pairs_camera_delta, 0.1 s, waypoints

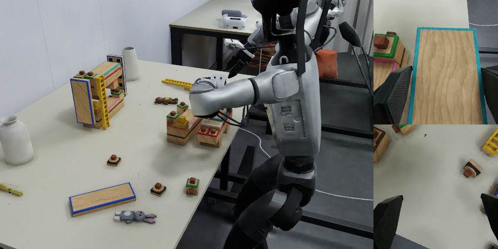R 159 -196 1380, -63 69 36, -2 -48 88, 73. L 111 -57 1215, 27 19 94, 94 17 -30, 63. Camera 638, 0 -87 -49

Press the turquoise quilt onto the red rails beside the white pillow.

R: position x=-1 y=+1 z=-2 rotation rx=-0.2 ry=-0.6 rz=-0.5 grip=+1 | L: position x=+1 y=+1 z=+0 rotation rx=+0.0 ry=-0.2 rz=+0.1 grip=-36
